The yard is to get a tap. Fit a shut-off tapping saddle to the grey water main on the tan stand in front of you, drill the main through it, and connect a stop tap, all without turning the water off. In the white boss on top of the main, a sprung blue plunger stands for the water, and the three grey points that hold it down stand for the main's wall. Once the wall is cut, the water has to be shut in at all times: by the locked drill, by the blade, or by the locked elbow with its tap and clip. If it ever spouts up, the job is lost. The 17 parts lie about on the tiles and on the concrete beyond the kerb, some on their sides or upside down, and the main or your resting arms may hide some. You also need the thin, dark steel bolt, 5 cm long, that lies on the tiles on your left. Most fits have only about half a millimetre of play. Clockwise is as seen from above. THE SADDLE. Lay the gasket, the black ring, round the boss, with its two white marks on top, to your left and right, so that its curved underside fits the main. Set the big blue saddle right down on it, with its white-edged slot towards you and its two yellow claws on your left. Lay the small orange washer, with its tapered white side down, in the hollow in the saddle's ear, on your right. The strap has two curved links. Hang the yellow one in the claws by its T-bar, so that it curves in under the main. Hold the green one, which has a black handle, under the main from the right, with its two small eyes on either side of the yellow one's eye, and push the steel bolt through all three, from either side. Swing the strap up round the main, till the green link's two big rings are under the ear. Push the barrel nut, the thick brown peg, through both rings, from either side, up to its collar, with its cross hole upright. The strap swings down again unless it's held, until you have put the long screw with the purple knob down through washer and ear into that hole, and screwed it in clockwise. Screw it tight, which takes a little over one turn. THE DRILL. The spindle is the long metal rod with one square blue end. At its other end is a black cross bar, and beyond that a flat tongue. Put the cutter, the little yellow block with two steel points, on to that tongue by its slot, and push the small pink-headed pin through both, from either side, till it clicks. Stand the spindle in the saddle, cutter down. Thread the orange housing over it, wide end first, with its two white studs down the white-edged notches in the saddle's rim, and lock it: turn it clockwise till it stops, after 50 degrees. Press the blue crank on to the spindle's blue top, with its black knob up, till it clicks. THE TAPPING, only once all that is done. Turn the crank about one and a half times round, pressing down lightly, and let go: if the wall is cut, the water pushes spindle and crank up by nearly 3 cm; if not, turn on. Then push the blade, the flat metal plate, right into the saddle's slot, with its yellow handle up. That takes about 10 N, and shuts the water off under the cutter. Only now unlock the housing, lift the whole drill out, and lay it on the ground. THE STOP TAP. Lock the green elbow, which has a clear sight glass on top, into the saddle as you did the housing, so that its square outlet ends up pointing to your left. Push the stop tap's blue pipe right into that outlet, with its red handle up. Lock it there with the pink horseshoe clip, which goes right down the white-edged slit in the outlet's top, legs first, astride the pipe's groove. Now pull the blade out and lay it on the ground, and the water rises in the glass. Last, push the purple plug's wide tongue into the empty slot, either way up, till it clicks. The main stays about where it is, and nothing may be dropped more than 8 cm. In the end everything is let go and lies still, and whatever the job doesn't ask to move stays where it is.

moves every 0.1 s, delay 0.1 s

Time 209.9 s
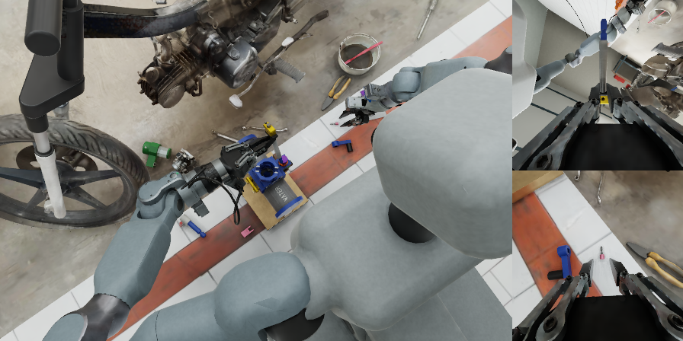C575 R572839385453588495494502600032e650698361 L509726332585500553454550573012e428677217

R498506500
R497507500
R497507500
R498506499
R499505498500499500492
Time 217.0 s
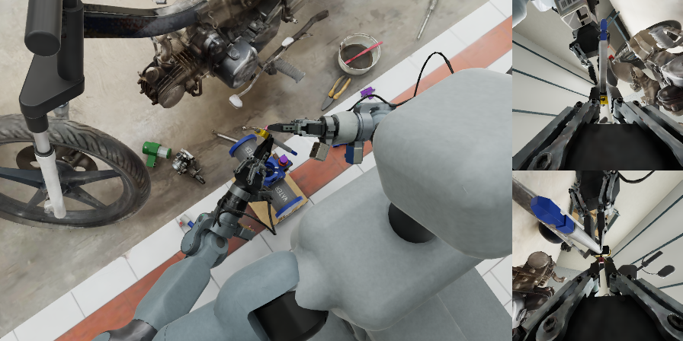C575 R503721336404475490527413458010e656699354 L507726332550474583452571551012e436688208

R498501492 L503498499
R498500492 L503498499
R499499492 L504497499
R499499492 L504497499
R499499492 L504497499
R499499492 L504497499
R499499492 L504497499
R499499492 L504497499
R499499492 L504497499
R499499492 L504497499
R499499492 L504497499
R499499492 L504497499
R499499492 L504497499
R498500490 L504497499
R497500488 L504497499
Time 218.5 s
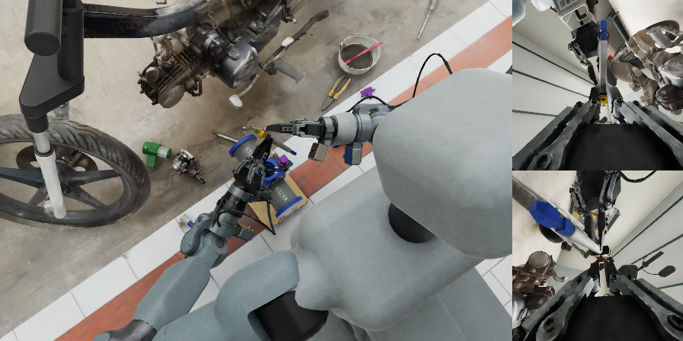C575 R503722336404475491527413458010e656699354 L507726333549475583452571551012e436688208

R497500489 L504497499
R498499489 L505496499
R499499490499497501491 L505496499
R499499490 L505496499
R500500493 L504497500
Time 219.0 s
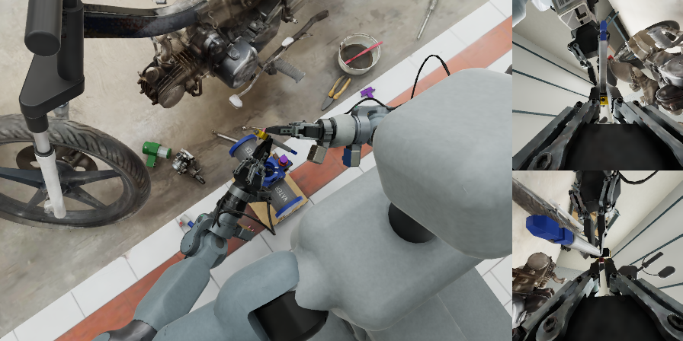C575 R502722335404474490527414458010e655700354 L507726332550475583452571551012e436688208

R500500493 L504497500
R500499493 L504497500
R500499493 L504497500
R500499493 L504497500
R500499493 L504497500
R500499493 L504497500
R500499493 L504497500
R500499493 L504497500
R500499493 L504497500
R500500496500499500491 L504497500
R500500499 L504497500
R500500500500500500491 L504497500
R499500499500500500514 L503497500
R499500499500500500513 L503497500
R500500499500500500510 L503497500
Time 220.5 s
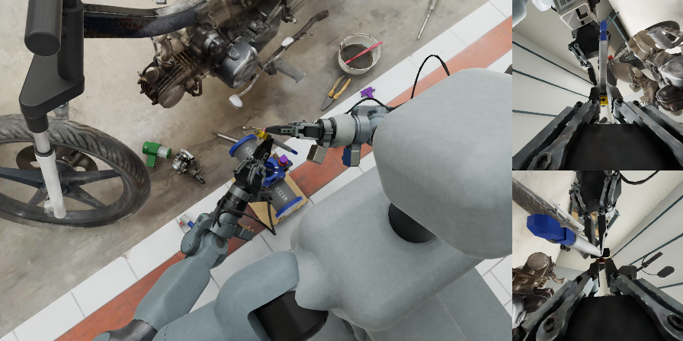C575 R502722335404474490528414458015e655700354 L507726332550474583452571551012e436688208

hold
hold
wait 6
R511503500 L496505497492500490490
R522506501 L492511493484499481490
R525510502503498499500 L490518489479499477490
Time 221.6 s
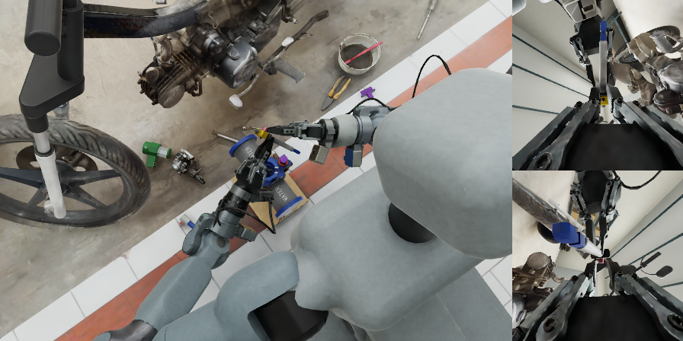C575 R505722334404474489528414458021e656699354 L507726332547475584460579546012e436688207

R522511504506497500500 L490520486477499475490
R513508505504498500500 L490521486476499473490
R504505505 L490521485475499472490
R500501504 L489521485475499472490
R500500504 L489521485475499473490
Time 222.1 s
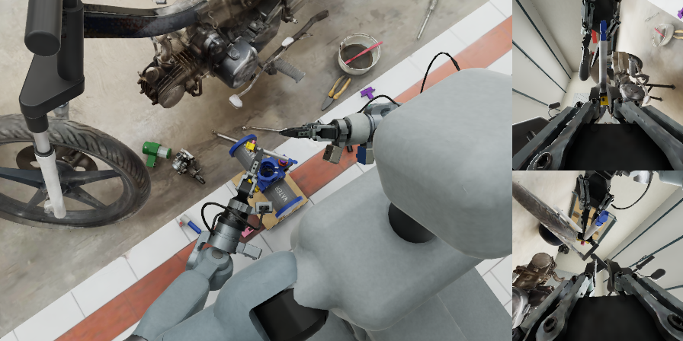C575 R512726334405474484530416455021e659695354 L501735327537491593506600507012e435679203

R493505499513493501539 L489521486475499473490
R487511494526485503539 L489521486475498473490
R483513500531482504528 L489521486475498473490
R482513501531482503509 L489520486476499473490
R482511501531483504500e473512517 L488519486476499473490
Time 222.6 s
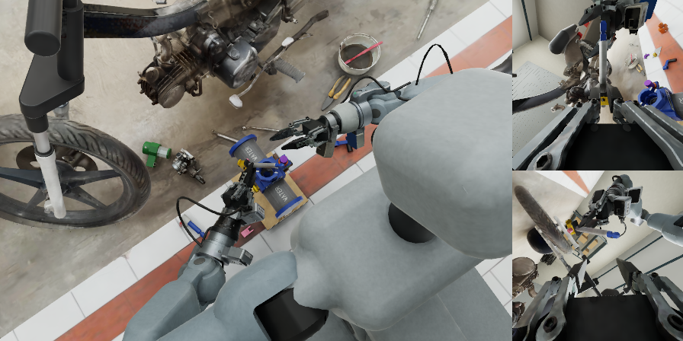C575 R508731328413482455546436438059e652698359 L496746321536515592556576466011e434668200

R482510499531483504500e470511517 L486519487476498473490
R481510500531483504500 L485519488477498474490
R481508499531482504500 L484519488477498475490
R482507498529482504500 L484517489479498478490
R483508497527483504500 L485515491482498480490
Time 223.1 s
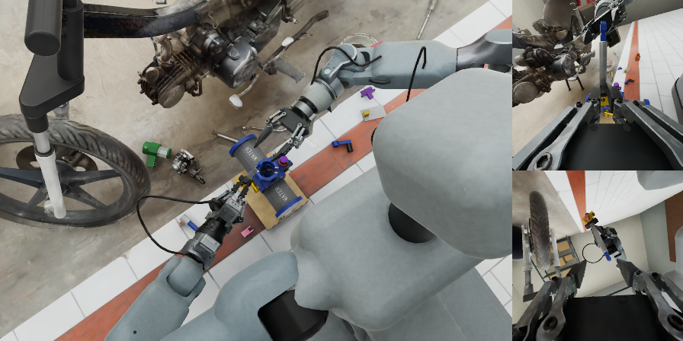C575 R501738324435512425571477434059e636701368 L492756315546533583583518447011e435661199

R484507498524485503500 L489510495490499490490
R486506497522486502500 L491505498
R491501500512493502500 L496502499
R496497501503498501500 L496502499
R499499502 L496502499
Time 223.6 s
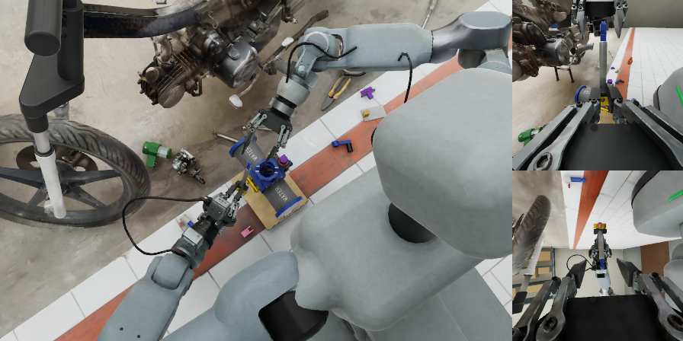C575 R495742321451536421585500447059e622699376 L490758313550536579584500446011e435660199

R499498502 L496502499
R499498502 L496502499
R499498502 L497501499
R499498502 L498501499
R499498502
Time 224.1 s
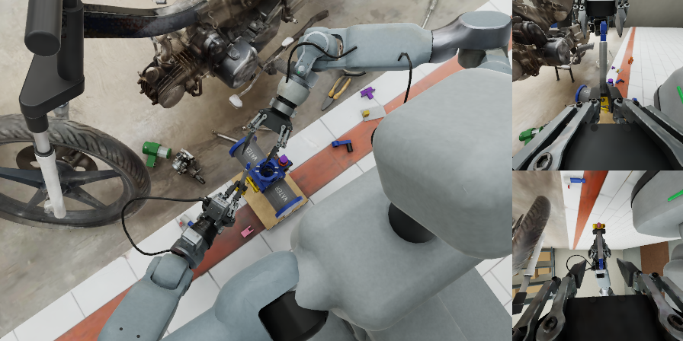C575 R495742321451537421585500447059e622699376 L489759313550536579584501446011e435660199

R499499502
hold
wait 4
R494502491502500499474
R490505485504500498474
R493503484503499498482
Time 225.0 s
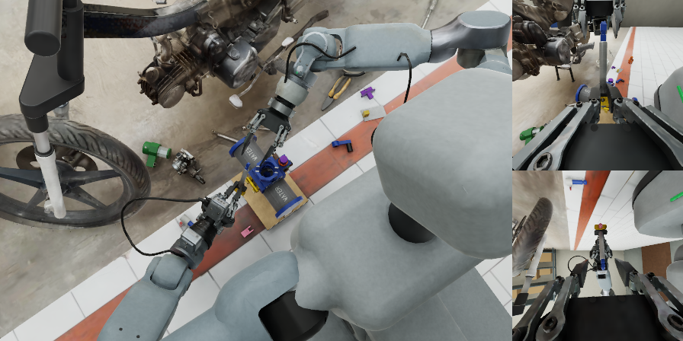C575 R494743320451539422585500447045e621699377 L489759313550536579584501446011e435660199

R494503487502500498495
R494505489
R495504487502499499500
R496504490
R497501493
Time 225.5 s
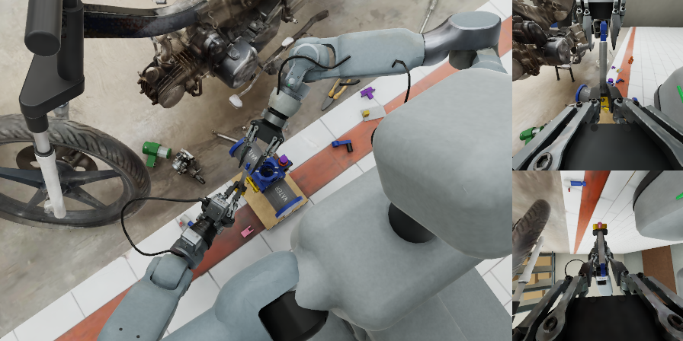C575 R491745315452543423585500447034e617700377 L489759313550536579584501446011e435660199

R498502495
R497503495
R497504494
R498504494
R498504496501500499492
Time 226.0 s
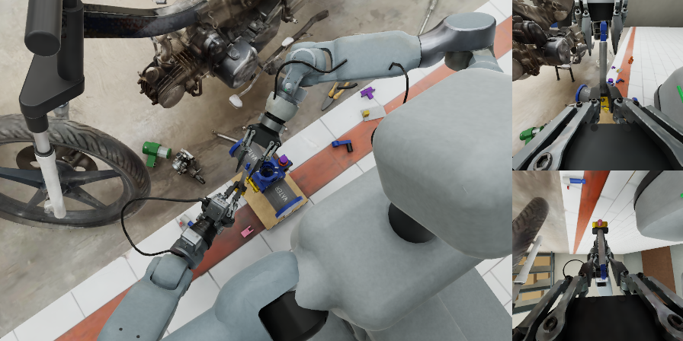C575 R489745312452543423585500447034e615701377 L489759313550536579584501446011e435660199

R499503497501500499492
R499501497500500500468
R500501498500500500472
R500501498500500500484
R500501499500500500489
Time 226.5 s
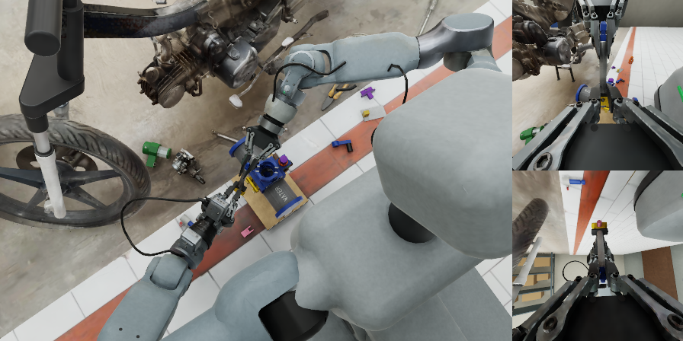C575 R489746311452543424585500447012e614702377 L489759313550536579585500447011e435660199

R500501499500500500489
R500501499500500500489
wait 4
L501499500500500500514
L501499500500500500513
L501499501500500500511
hold
hold
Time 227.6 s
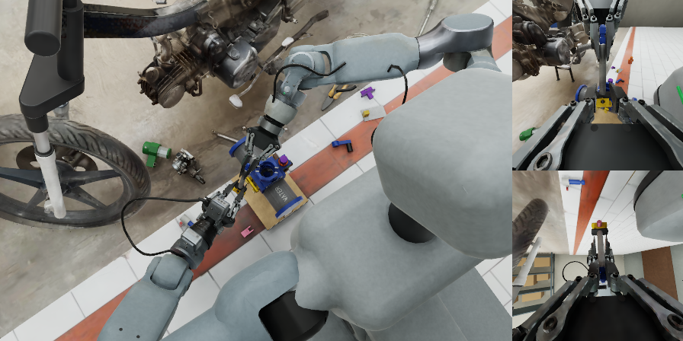C575 R489747311452544424585499447012e614701377 L489759313550536579584501446023e435660199

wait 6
R517513517509496494490 L494496491
R535526533519491488490 L488492482
R537527539520491488490 L485494476500501500500
R533523533517491489490 L486497474500503500500
R519514518510495493490 L483515475502515500540
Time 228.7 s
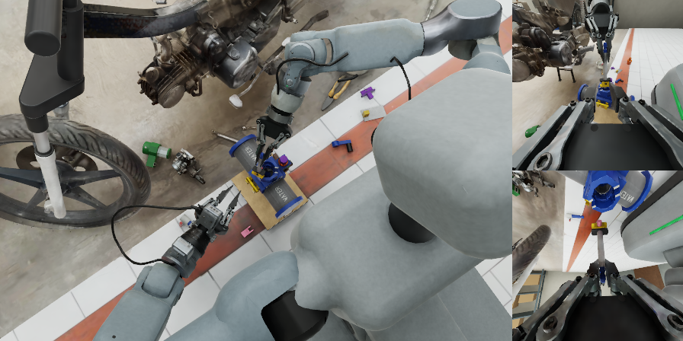C575 R501756323468566432590498457012e614694381 L485755307551535579584501445023e435655198

R505504506503499498490e497483507 L482532476505525499540
Re498485506 L471542485501510499540
R503502501 L467544487494493498540
L485527487494493498537
L498512492498498499524
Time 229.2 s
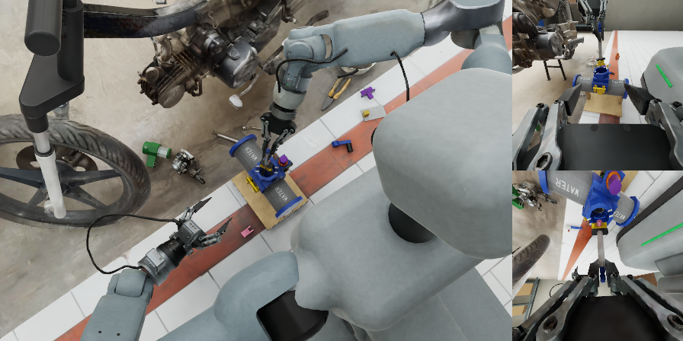C575 R504758326473571435591497459012e613687384 L476769297564532570574498433084e434665200

L501502498500500500510
hold
hold
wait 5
R499506499501500499490
R499511497503500499490
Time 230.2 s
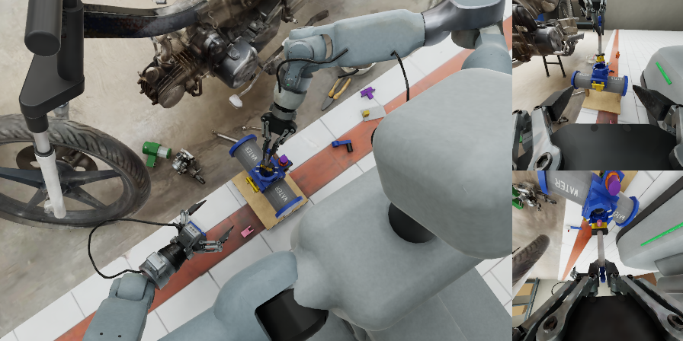C575 R504759326473571435591497459012e613687384 L476770296563533570575498434101e434666200

R500515496503500498490
R501514495e492494504
R500509497e493490505
R501509501
R500509500
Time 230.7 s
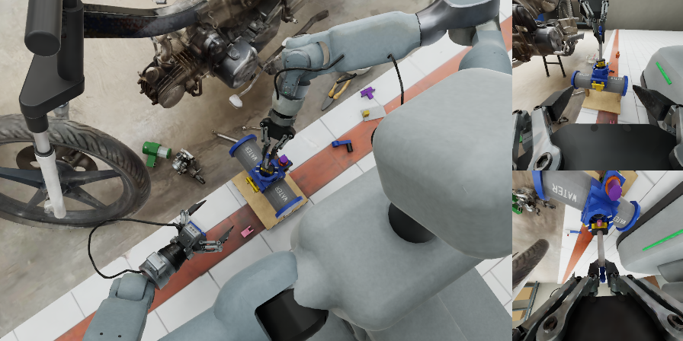C575 R504764325474573437591497459012e610686385 L476771296563533570575498434101e434666200

R500509499
R500506499e495493503
R500505499e494490504
R501506500
R501507500
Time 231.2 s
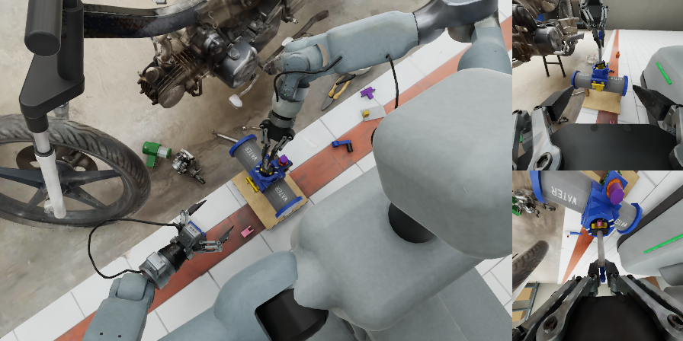C575 R504768325474573437591497459012e609684385 L476771296563533570575498434101e434666200

R500507499
R500506499
R500503499e495494502
Re496493502
hold
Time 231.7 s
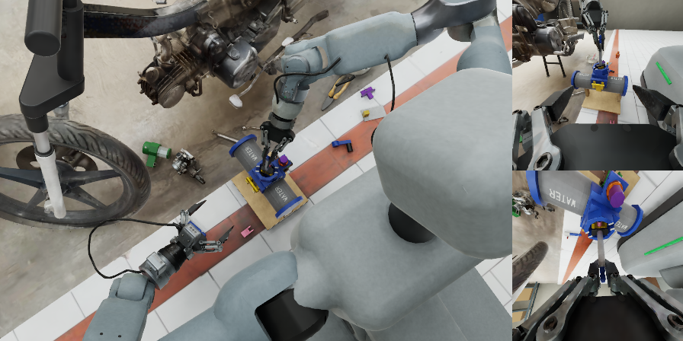C575 R504770325474573437591496459012e608683386 L476771296563533570575498434101e434666200

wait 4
R500502500
R500503500501500500490
R500505500
R501505499
R501505499e494494502
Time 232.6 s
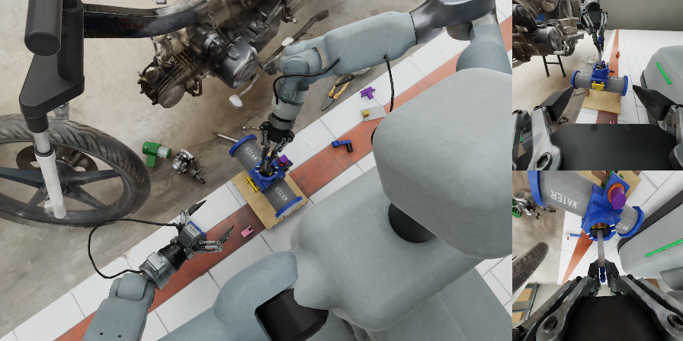C575 R504771325474574437591497459012e607683386 L476771296563533570575498434101e434666200

R501505499e493493503
R501503501
hold
hold
hold
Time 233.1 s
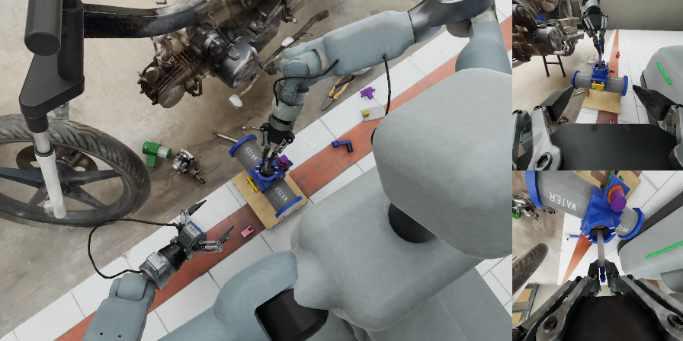C575 R504772325474574438591497459012e606681387 L476771296563533570575498434101e434666200

R500504499
R500507499
R501509499
R501509500
R500507500e494497501
R500507500e493496502
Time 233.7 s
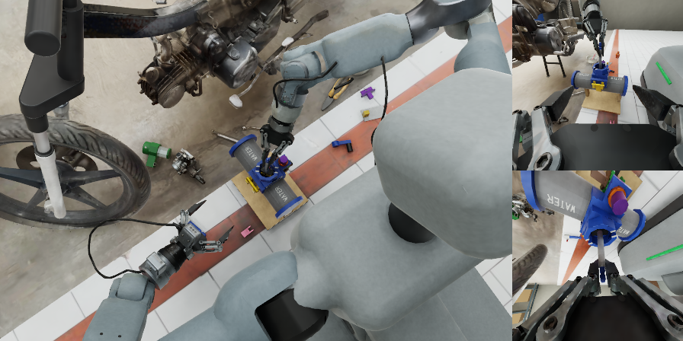C575 R504775324474573437591497459012e605682386 L476771296563533570575498434101e434666200

R501506500
R501506501
R501504500
R501504500
R501504500
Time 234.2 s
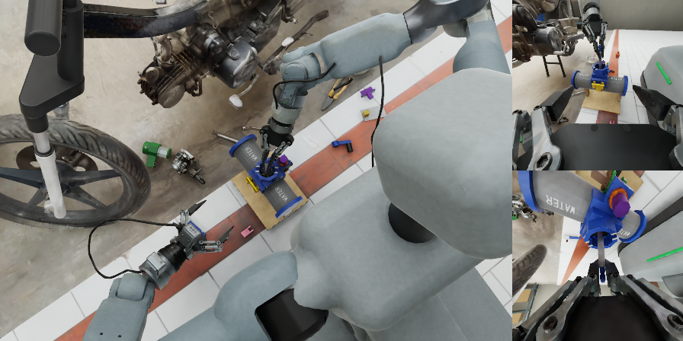C575 R504777324474573437591497459012e603681387 L476771296563533570575498434101e434666200

R501504500
R501504500
R501504500
R501504500
R501504500
R501504500
R501504500
R501504500
R501504500
R501504500
R501502499503492499490
R502501498505485499490
R502501499504482499490
R502501501501483500490
R503504502500483500490
R503505503500483500490e468489499
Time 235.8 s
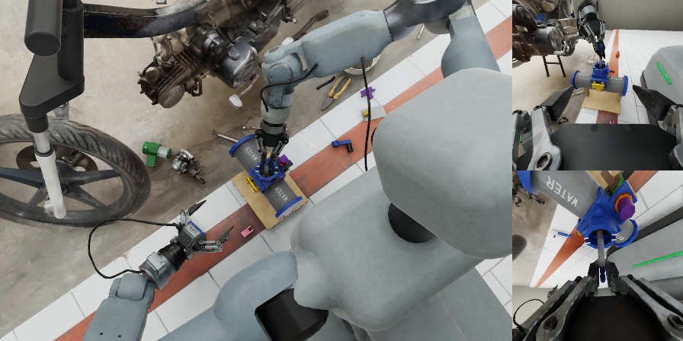C575 R505777323492576435599498485012e592679387 L476771296563533570575498434101e434666200

R501504503501490500490e478489500
R501502503
R501501502
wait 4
R500500501
R499500500
R499500500500500500529
R500500500500500500529e497495500
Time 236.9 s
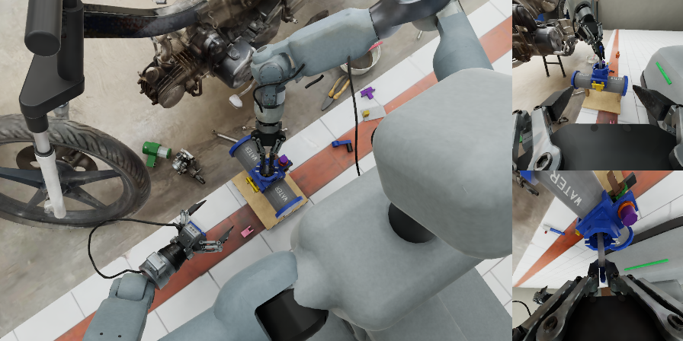C575 R506778323499576435600498497014e584676387 L476771296563533570575498434101e434666200

R500500500500500500523e497495500
R499499499500500500507
R499499498
R499499498
R499499498
R499499498
R499499498
R499499498
hold
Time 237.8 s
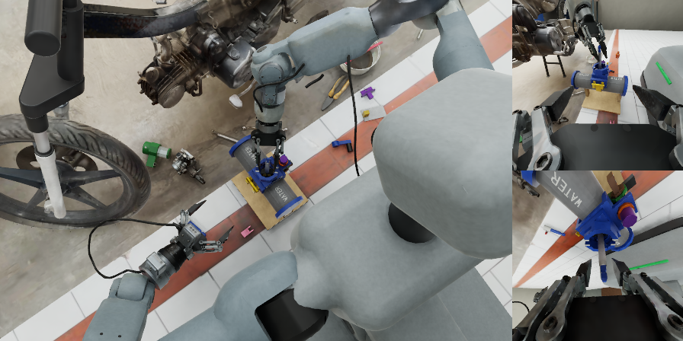C575 R506778324499576435600498497039e584675387 L476771296563533570575498434101e434666200

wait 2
R501492503500499501500
R503484507500497502500
R505475513503504507532
R506471516506511511532
R512462525507517511522e567465503
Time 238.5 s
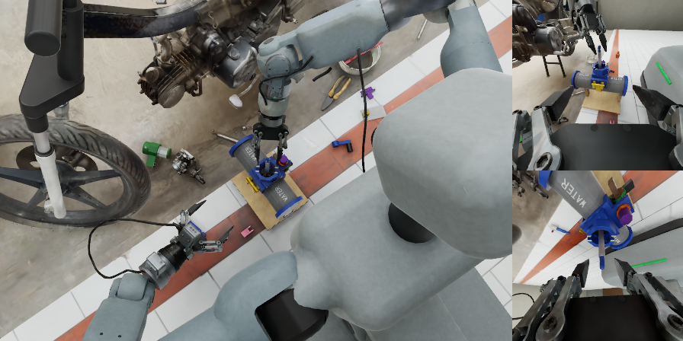C575 R506771328491578438600505493057e593670388 L476771296563533570575498434101e434666200

R512454529506521511506e573464496
R518452536505525510500
R522453535504527509500
R529456534502531508500
R534458533500533508500
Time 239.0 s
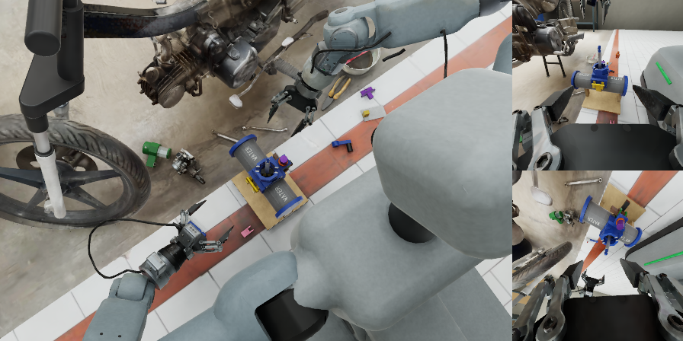C575 R514750347454579459584524451071e633658381 L476771296563533570575498434101e434666200

R544469532499534507500
R549477530498535506500
R555490525496534503500
R557499521495532502500
R559509519495529501500
